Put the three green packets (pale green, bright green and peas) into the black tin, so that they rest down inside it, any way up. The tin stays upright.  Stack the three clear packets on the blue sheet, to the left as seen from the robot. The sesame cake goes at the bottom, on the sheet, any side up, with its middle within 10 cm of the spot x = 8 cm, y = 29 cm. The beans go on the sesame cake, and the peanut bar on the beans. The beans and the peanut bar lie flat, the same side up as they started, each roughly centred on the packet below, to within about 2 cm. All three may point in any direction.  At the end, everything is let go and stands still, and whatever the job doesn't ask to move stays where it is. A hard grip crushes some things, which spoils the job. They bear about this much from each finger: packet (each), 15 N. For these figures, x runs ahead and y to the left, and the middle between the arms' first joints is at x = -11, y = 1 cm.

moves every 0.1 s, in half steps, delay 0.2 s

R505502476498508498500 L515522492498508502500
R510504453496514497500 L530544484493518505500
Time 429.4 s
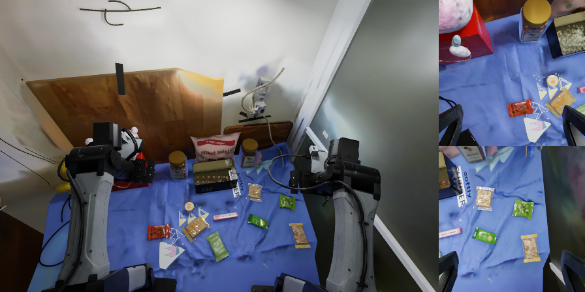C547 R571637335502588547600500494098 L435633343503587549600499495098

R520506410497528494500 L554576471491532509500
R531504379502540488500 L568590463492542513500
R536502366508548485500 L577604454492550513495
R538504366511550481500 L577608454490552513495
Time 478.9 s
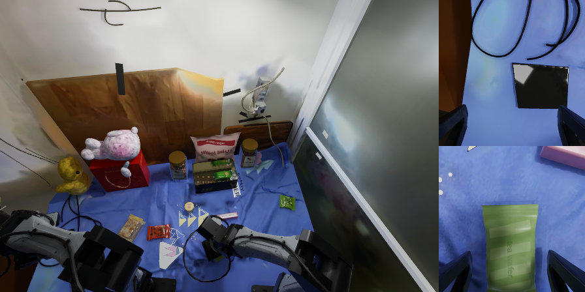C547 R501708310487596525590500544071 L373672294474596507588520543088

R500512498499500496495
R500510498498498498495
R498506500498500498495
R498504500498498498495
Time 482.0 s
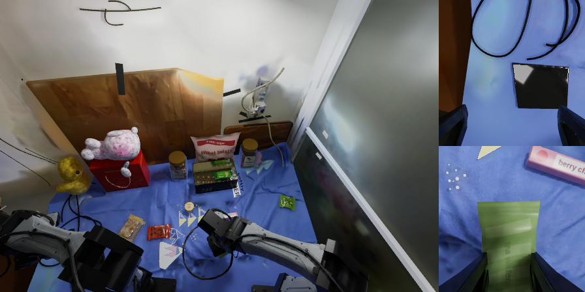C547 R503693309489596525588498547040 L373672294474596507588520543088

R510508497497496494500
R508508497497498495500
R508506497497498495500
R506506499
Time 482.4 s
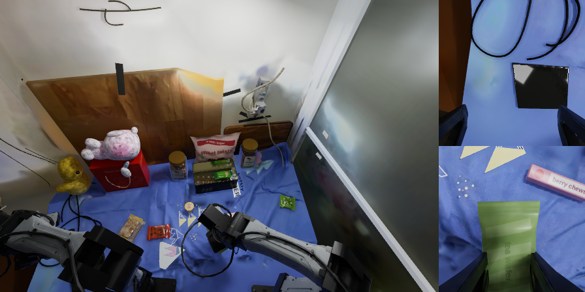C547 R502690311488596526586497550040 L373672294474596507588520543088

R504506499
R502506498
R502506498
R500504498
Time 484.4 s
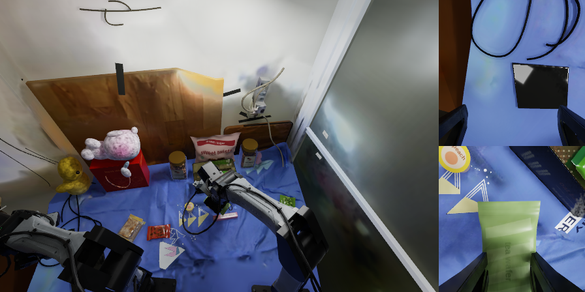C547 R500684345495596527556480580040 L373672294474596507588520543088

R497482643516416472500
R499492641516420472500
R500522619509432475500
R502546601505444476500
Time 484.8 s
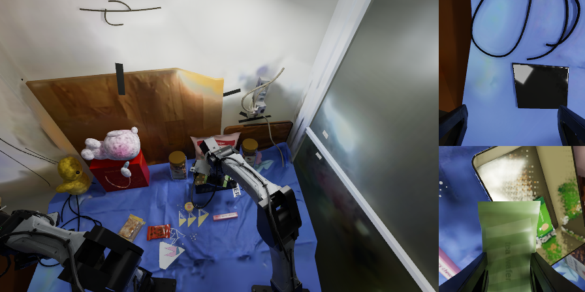C547 R500680371496595532519469593040 L373672294474596507588520543088

R501568565500462482500
R500580542498474488500
R496574530497486494500
R498570526497492495500
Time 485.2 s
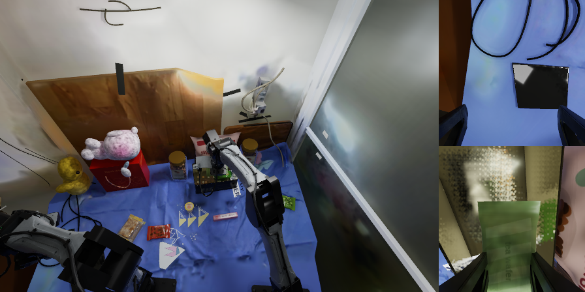C547 R501689386498595532492468594041 L373672294474596507588520543088

R499554522
R497538520
R496516514
R497510508
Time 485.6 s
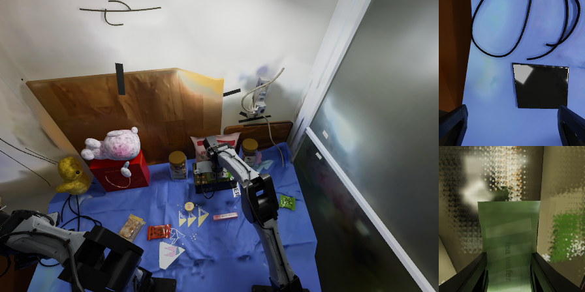C547 R501701389500596529487471595041 L373672294474596507588520543088

R497510504
R497510504
R497510504
R497510504
R498510502
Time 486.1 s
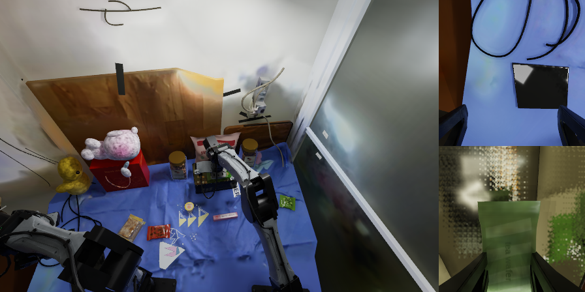C547 R501702390499595530487470594041 L373672294474596507588520543088

R498504502
hold
hold
hold
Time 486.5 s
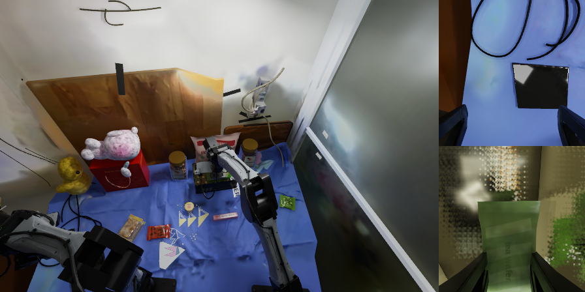C547 R501703391499595530486470594041 L373672294474596507588520543088

hold
R500498500500500500522
R500498500500500500522
R499470494502500502511
R500444488
R507402475505500505500
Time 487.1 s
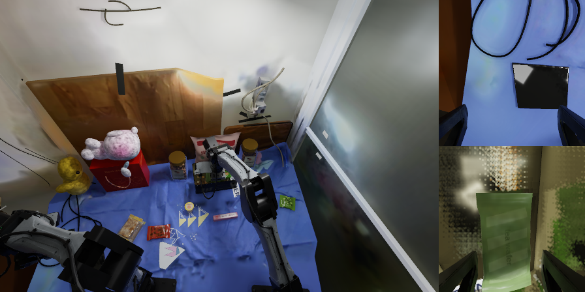C547 R501703391499595530486470595062 L373672294474596507588520543088

R512358471511502508500
R546342460511506510500
R577350450507512509500
R619406441495516507508
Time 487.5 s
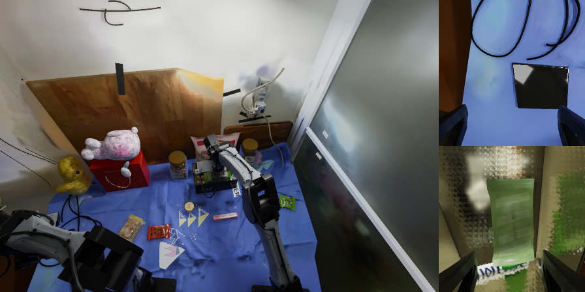C547 R502694387499596528486472595062 L373672294474596507588520543088

R640456436485518504508
R646492433479518503507
R642502433480516501500
R638502434481514504506
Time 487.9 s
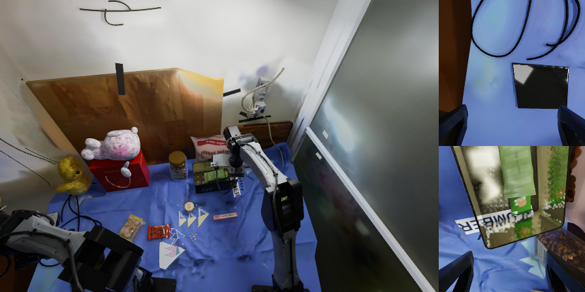C547 R522681380499597526498474597070 L373672294474596507588520543088

R636500436483514504500
R636504438486512502506
R635510440486512502500
R633514441488510502506
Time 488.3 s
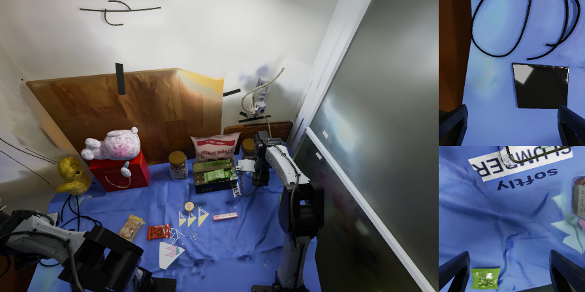C547 R548686371501599513511487599078 L373672294474596507588520543088

R633518441488510500500
R616526447490508501500
R601538453490506501500
R555552467492500501500
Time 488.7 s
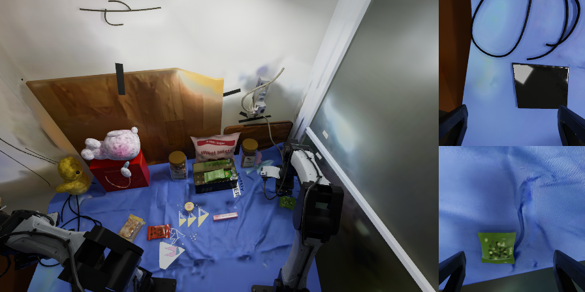C547 R573691363501600505522495597084 L373672294474596507588520543088

R519566478494496499500
R495554479492494501500
R489530478492496501500
R490510486494496499500
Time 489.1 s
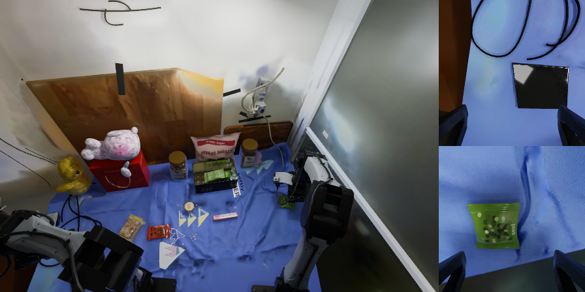C547 R584698360501600503526496597084 L373672294474596507588520543088

R491506489
R491506489
R491506489
R493504491
R495502493
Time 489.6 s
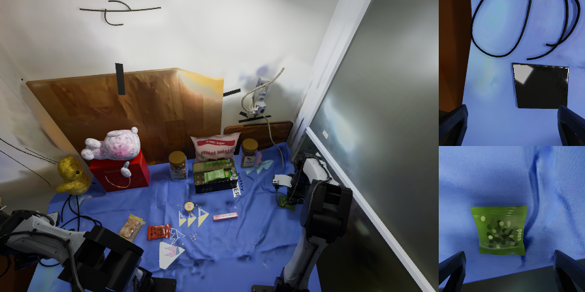C547 R584700359501600502525498597084 L373672294474596507588520543088

R494500497
R496498497
hold
hold
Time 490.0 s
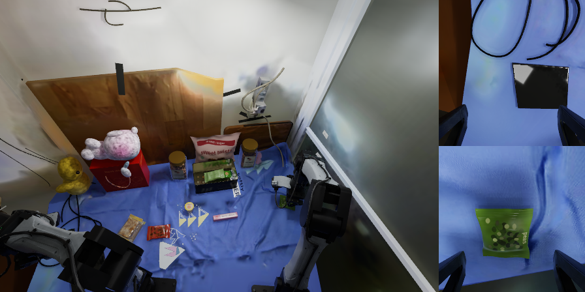C547 R583701358501600500524500597084 L373672294474596507588520543088

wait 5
R499518494
R498538488502502500500
R498546488
R499540492
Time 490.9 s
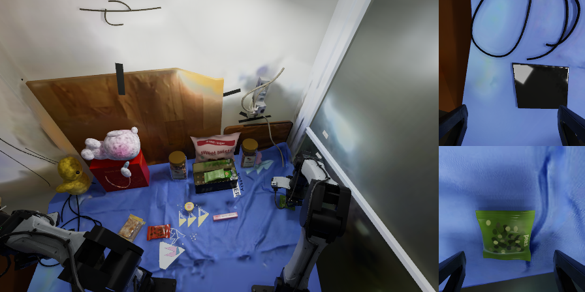C547 R583703357501600500524500597084 L373672294474596507588520543089

R502532500502502500495
R502532500500504502495
R502526500498502502495
R500522498498502502495
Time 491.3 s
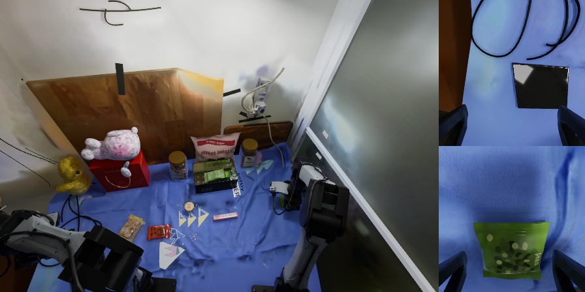C547 R583709356502600501524498597081 L373672294474596507588520543089

R500520498496502501495
R501518496496502501495
R500516498496502501495
R500516498496502501495
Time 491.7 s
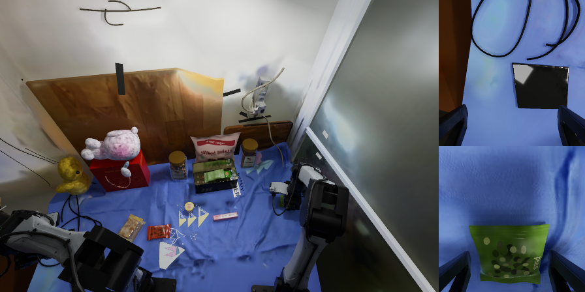C547 R583710356502600502524498597074 L373672294474596507588520543089

R502512498
R502504502
hold
R501498504
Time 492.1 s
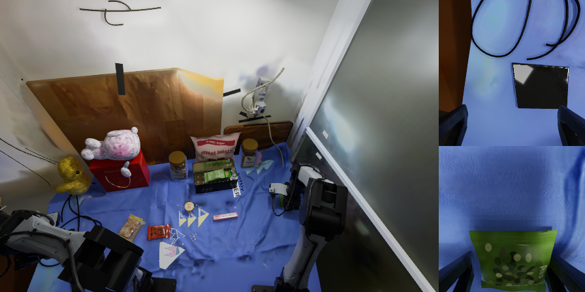C547 R583712355501600500524500597068 L373672294474596507588520543089

R501498504
R501498504
R501498504
R502498502
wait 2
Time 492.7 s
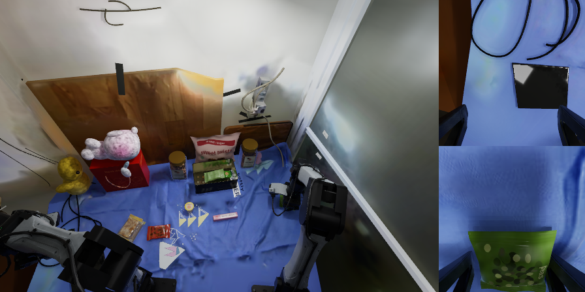C547 R583712356501600500525500597068 L373672294474596507588520543089

R502498502502500500495
R502498502502500500495
R502498502502500500495
R502498502502500500495
R500498502502500500495
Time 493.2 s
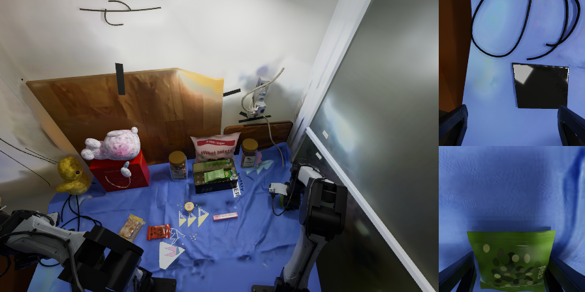C547 R583712356501600500525500597063 L373672294474596507588520543089

R500498502500500500495
R500498500500500502495
R500498500500500502495
R498500500500500500495
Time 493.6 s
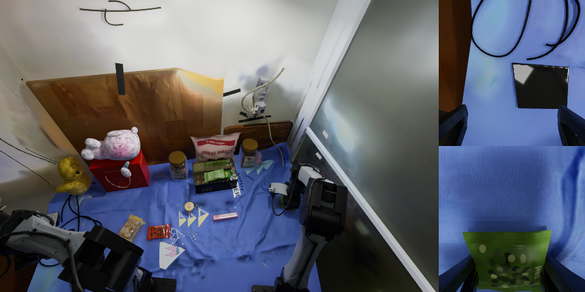C547 R583712356501600500525499597057 L373672294474596507588520543089

R498500502500500500495
R498464500500500502509
R500430502
R477398517506496501500
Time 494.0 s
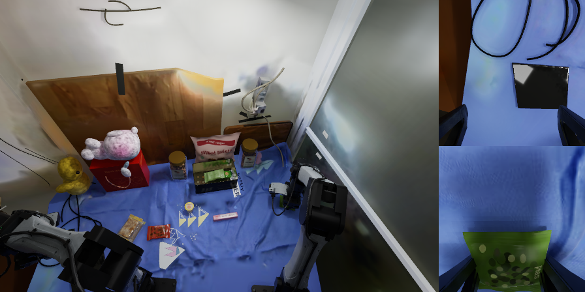C547 R583712356501600500525500597056 L373672294474596507588520543089

R457376535512492500500
R461402531514494500500
R472438525514496500500
R487472504508500501500
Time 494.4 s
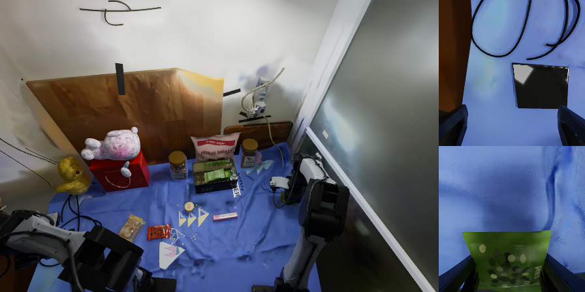C547 R580699358500600498523502597057 L373672294474596507588520543089

R492482497
R492482497
R494482497
R494484497
R494488497
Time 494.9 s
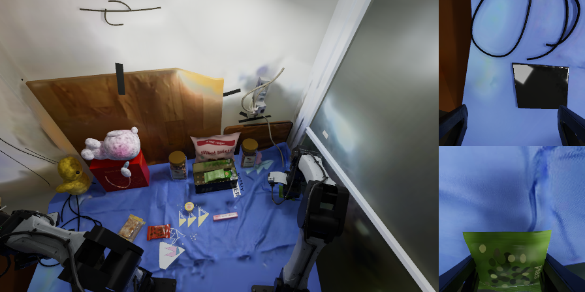C547 R578695360500600501522499598057 L373672294474596507588520543089

R495496495
R497502495
R497504495
R499504496
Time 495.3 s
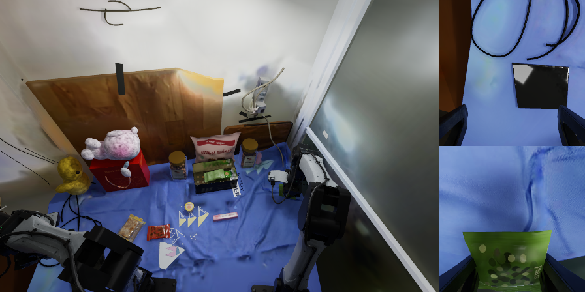C547 R578693360500600504522496597057 L373672294474596507588520543089

R499504496
hold
hold
hold
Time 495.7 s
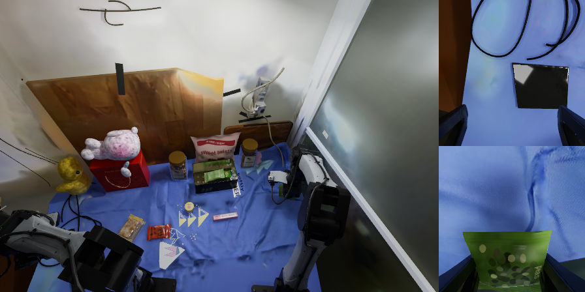C547 R578693360500600503522497598057 L373672294474596507588520543089

hold
R473492508502496500500
R443486517504492501500
R395478530510484503500
R366472538514480504500
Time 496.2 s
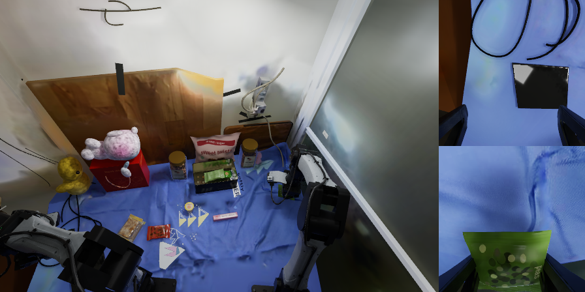C547 R575693360500600503520497598057 L373672294474596507588520543089

R348466546517480506500
R347464554519482507500
R350460564521484507500
R349464568521484507500
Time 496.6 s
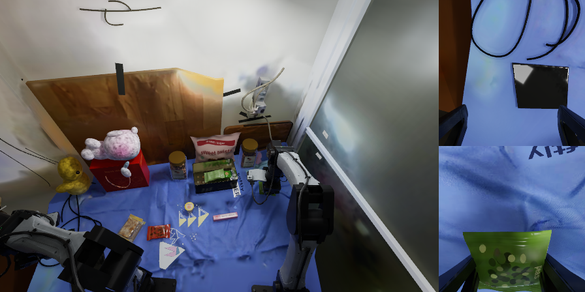C547 R552691363497600506506494600057 L373672294474596507588520543089

R349480570517482506500
R351496569512482504500
R357508569510484501500
R363512570510484501500
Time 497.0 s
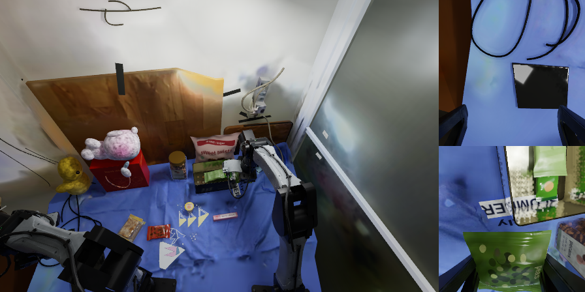C547 R525682374492598519492480598057 L373672294474596507588520543089

R396546565508490499500
R427578561506494497500
R465600550
R484606546501504494500
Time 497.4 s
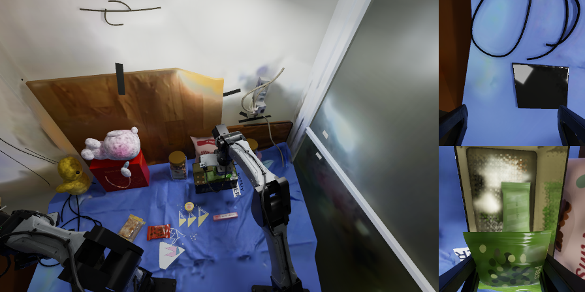C547 R502683383486596523482474595057 L373672294474596507588520543089

R493584533501504496500
R497570524
R502556512497502494500
R505550507497502494500
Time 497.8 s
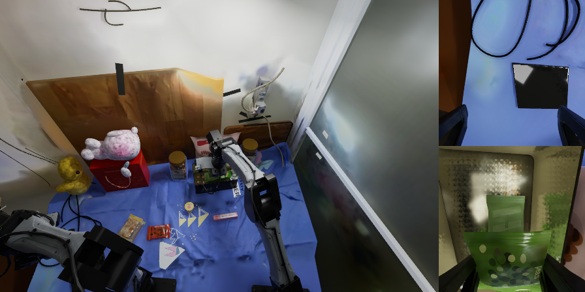C547 R498694389486596525482473594057 L373672294474596507588520543089

R505544507497502494500
R505540507497502494500
R505536507497502494500
R505536507497502495500
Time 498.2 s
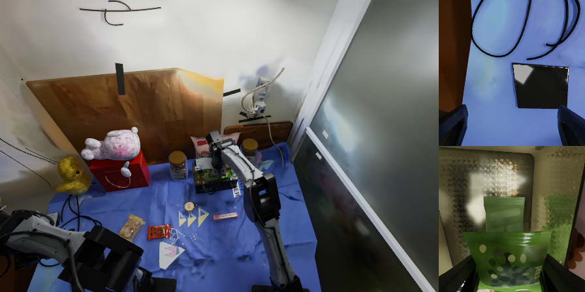C547 R498696389486596525482472594057 L373672294474596507588520543089

R503530506
R501512506
R501500506
R499498506
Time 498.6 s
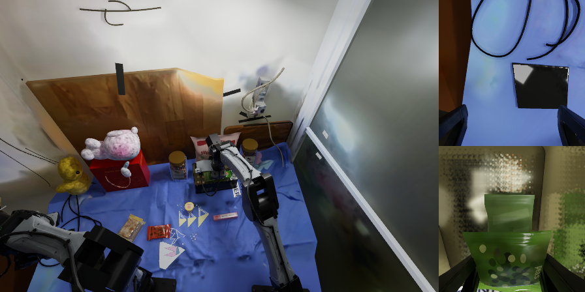C547 R498701389489597523482475595057 L373672294474596507588520543089

R499498504
R499498504
R499498504
R500496502
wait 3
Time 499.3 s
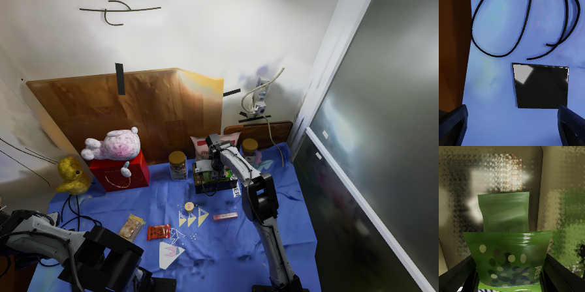C547 R498701390489596524482475595057 L373672294474596507588520543089

R500498502500500500515
R500498502500500500515
R503468494502500500508
R508442485504500501500
R511392477508500503500
